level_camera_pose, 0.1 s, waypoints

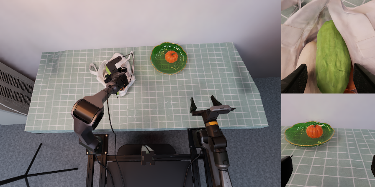R 311 762 212, -10 24 96, 99 -3 11, 98. L -177 854 399, -36 79 50, 84 3 55, 56. Camera 941, -1 95 30, 100 1 0
R578690303490524596599497511098 L456714350464579550584503555056

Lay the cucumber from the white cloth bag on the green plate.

L455714351467580550584501554015
